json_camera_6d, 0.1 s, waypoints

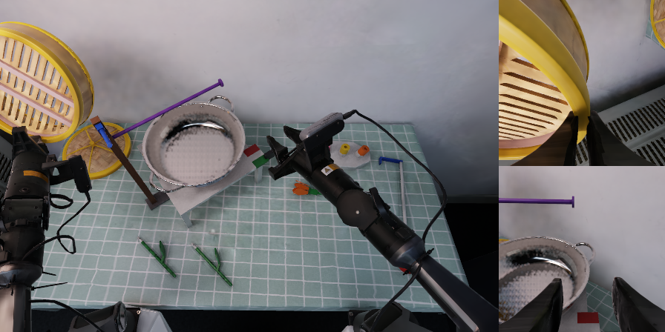R 65 -62 620, -52 -58 62, 83 -51 22, 34. L -440 -48 611, -43 -57 70, -9 80 59, 6. Camera 849, 0 -50 -87
{"right": {"position": [0.065, -0.062, 0.620], "rotation": [-0.186, -0.635, -0.750, 0.831, -0.508, 0.224], "gripper": 0.034}, "left": {"position": [-0.440, -0.048, 0.611], "rotation": [0.899, -0.188, 0.397, -0.095, 0.800, 0.593], "gripper": 0.006}}

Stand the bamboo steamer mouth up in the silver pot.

{"right": {"position": [0.067, -0.068, 0.600], "rotation": [-0.060, -0.697, -0.714, 0.823, -0.439, 0.360], "gripper": 0.034}, "left": {"position": [-0.419, -0.085, 0.553], "rotation": [0.922, -0.213, 0.324, -0.120, 0.638, 0.761], "gripper": 0.000}}
